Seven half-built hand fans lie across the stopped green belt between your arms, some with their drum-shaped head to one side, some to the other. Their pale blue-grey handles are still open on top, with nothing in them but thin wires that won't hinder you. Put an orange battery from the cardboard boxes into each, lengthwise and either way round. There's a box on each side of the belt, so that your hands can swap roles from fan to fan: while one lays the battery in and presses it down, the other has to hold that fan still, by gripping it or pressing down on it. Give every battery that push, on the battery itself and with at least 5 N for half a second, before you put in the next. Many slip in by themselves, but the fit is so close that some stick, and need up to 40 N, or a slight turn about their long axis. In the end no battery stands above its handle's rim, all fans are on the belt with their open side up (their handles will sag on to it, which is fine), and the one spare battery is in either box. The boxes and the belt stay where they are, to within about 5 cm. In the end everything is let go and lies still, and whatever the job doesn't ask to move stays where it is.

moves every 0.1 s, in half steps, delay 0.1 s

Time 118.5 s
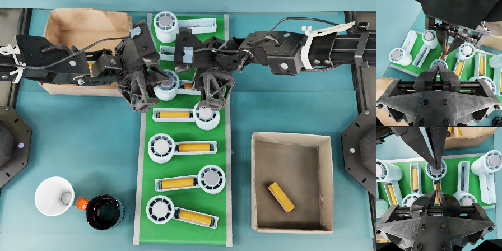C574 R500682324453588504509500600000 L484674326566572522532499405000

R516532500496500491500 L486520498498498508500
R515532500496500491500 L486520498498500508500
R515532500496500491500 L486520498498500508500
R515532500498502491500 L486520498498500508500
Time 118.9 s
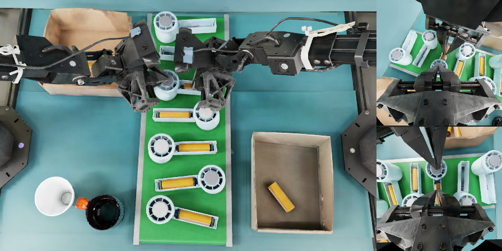C574 R500682324453588504509500600000 L484674326566572522532499405000

R515532500498502491500 L485520500498500508500
R515532500496500491500 L487520501498500508500
R516534500496500491500 L485520500498498508500
R515532500496500493500 L486520498498498508500
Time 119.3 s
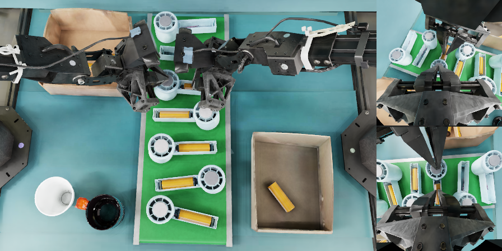C574 R500682324453588504509500600000 L484674326566572522532499405000

R515532500496500491500 L488520499498500508500
R515532500498500491500 L488520499498500508500
R515532500498502491500 L486520498498500508500
R515534500496502491500 L485520500498498508500
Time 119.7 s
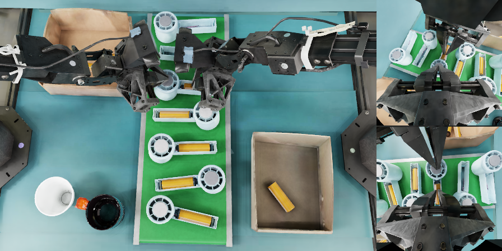C574 R500682324453588504509500600000 L484674326566572522532499405000

R516532500496502491500 L487520501498498508500
R516532500496502491500 L488520499498500508500
R515532500498500491500 L485520500498500508500
R515534500496500491500 L486520498498500508500
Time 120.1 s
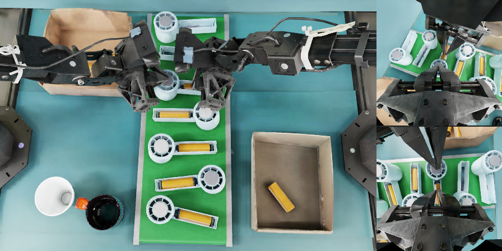C574 R500682324453588504509500600000 L484674326566572522532499405000

R516534502496502491500 L486520498498498508500
R516534502496502491500 L486520498498498508500
R515532500498500491500 L488520499498500508500
R515534498496500491500 L485520500498500508500
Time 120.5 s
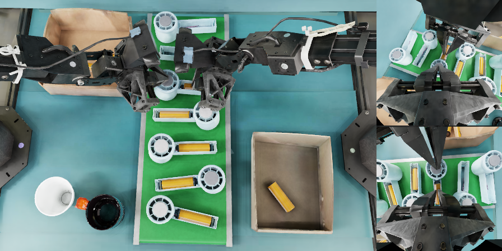C574 R500682324453588504509500600000 L484674326566572522532499405000

R515532500496502491500 L486520498498500508500
R515532500496502491500 L485520500498498508500
R515534500496500491500 L487520501498498508500
R515532500498500491500 L485520500498500508500
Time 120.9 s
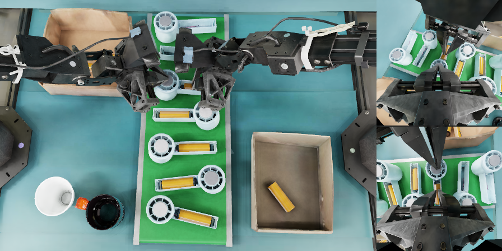C574 R500682324453588504509500600000 L484674326566572522532499405000

R515532500498502491500 L486520498498500508500
R515532500496502491500 L486520498498498508500
R516532500496502491500 L488520499498498508500
R514532502496502491500 L486520498498500508500
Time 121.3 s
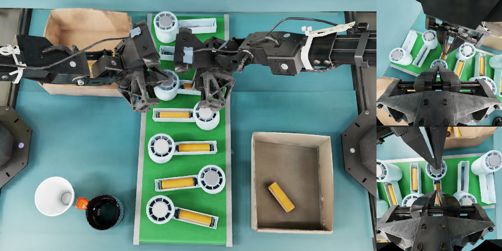C574 R500682324453588504509500600000 L484674326566572522533499406000

R515534500496500491500 L486520498498500508500
R515532500496500493500 L485520500496500507500
R515532500496502491500 L486520498498500508500
R515534500496502491500 L488520499496498507500
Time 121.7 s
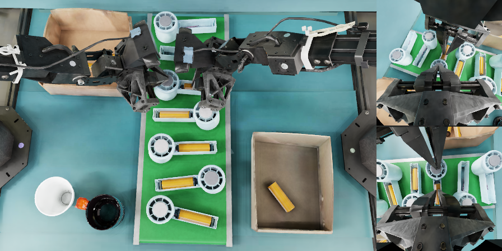C574 R500682324453588504509501600000 L484674326566572522532499405000

R515532500498500491500 L487520501498498508500
R516534502498500491500 L486520498498498508500
R515532500498500491500 L486520498498498508500
R516532500496500491500 L486520498498500508500
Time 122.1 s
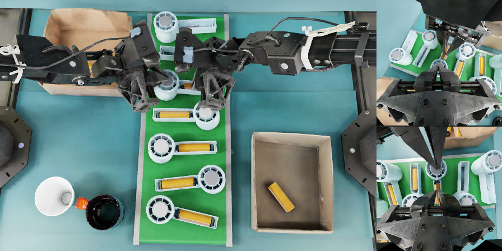C574 R500682324453588504510500600000 L484674326566572522533499405000

R516534500496500491500 L488520499498500508500
R515534500496502491500 L488520499498500508500
R515534500498502491500 L485520500498500508500
R515532500498500491500 L485520500498500508500
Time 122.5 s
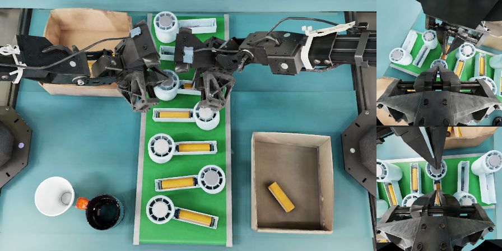C574 R500682324453588504509500600000 L484674326566572522532499405000

R516532500496502491500 L486522498498498508500
R515530500496502491500 L486520498498498508500
R513530499498500493500 L488520499498500508500
R514530502498502493500 L486520498498500508500
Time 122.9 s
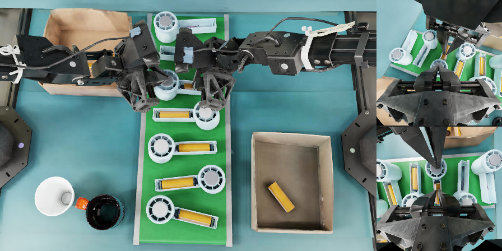C574 R501682324454588504510500600000 L484674326566572522532499405000

R514532502496502491500 L488522499498500508500
R514532502496502491500 L488522499498500508500
R513532499498500491500 L488520499498500508500
R515512500498502493500 L482486497494500513500
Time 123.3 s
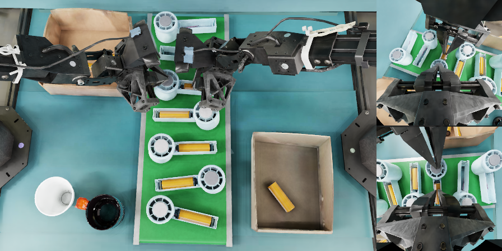C574 R501682324453588504510500600000 L484674326565573522532499405000

R516488500498502493500 L474454495492500521500
R518456501498508499500 L434438519486510527500
R513422504500516508500 L405424548484524527500
R514400518503524518500 L380442572479522523500
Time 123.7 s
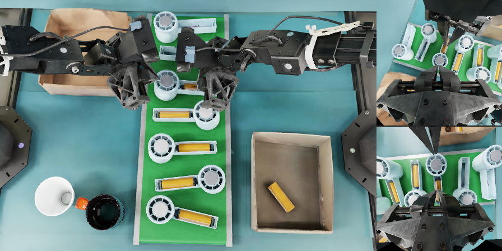C574 R503677323455589505514502599000 L474669328553584512523500403000

R519400528505526520500 L371462576475518522500
R537430554507532519500 L367478573477516514500
R547454576508536517500 L369480574482516505500
R554472590510540515500 L389502564486508498500
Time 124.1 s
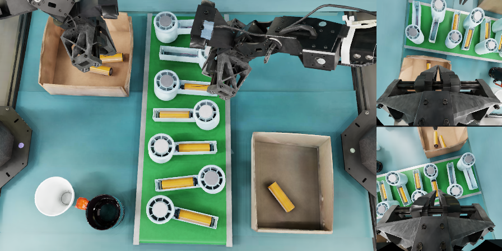C574 R509664331447583518534501594000 L447666344543590495511489401000

R555480592510540515500 L408524555491500495500
R541500568511532513500 L444540530494500498500
R530520550509524513500 L471548506495502503500
R510530517504512509500 L493532496
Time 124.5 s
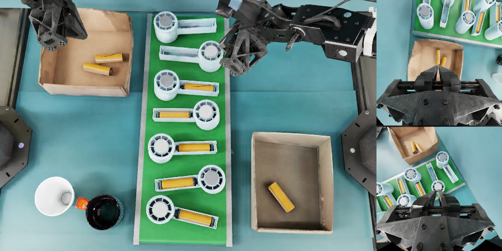C574 R516665342446578531550500587000 L437670350544590494510488401000

R496528499500504506500 L500516494
R493520496 L502506494
R493516496 L502504492
R495510496 L502504494
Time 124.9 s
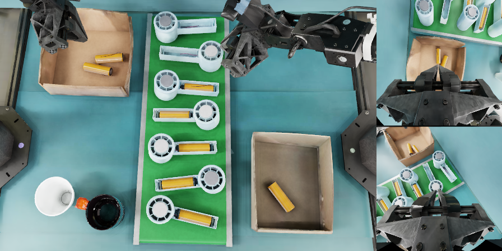C574 R516667342445577533551501586000 L437672350543590494510488401000

R496510499 L502504494
R496510499 L502504494
R499510498 L502504494
R499510498 L502504494
R496510499 L502504494
R496508499 L502504494
R496508499 L502504494
R496508499 L502502494
R496508499 L499502496
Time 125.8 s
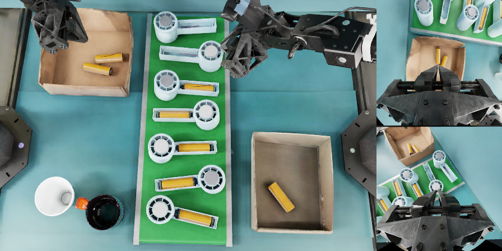C574 R516667342445577533551501586000 L437672350543590492510487401000

R496508499
R496508499
R498504499
hold
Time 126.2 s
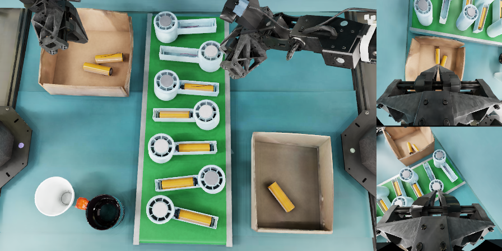C574 R516668342445577532552501586000 L437672349543590492510487401000

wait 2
L517512499496500499534
L534524499494500498534
L556538501490502499524
L572544503486504498506
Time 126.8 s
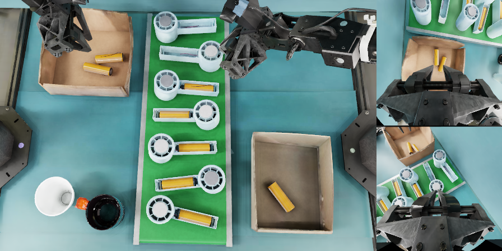C574 R516668342445577532552501586000 L443679348543589486509481402033

L565552506487502496500
L552556506490500497500
L533542507497498497500
L523526506
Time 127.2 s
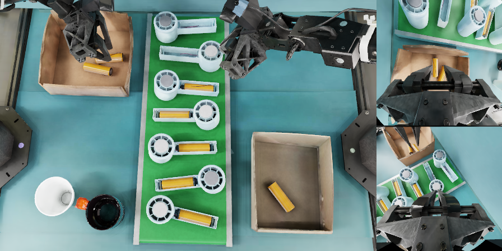C574 R516668342445577532551501586000 L449688348543588480509474404034

L517516505502498494500
L514516502
L508520500
L504524499
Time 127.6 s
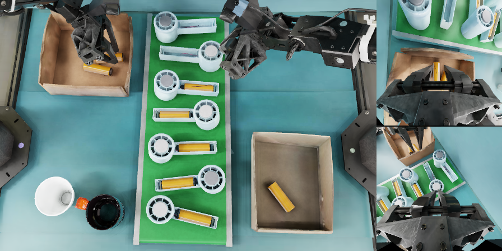C574 R516668342445577532551501586000 L451691349545587481509474404034

L498522499
L493518502501502502500
L493510502
L496502501
